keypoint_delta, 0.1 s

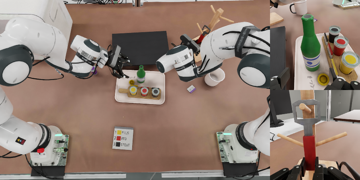R 374 909 650, 74 28 60, 63 -1 -78, 22. L -45 943 476, 76 62 -19, -24 0 -97, 82. Camera 1037, -1 94 35, 100 2 0

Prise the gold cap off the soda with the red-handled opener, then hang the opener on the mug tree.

R498499501514500482487500516 L500500500501500504499500496
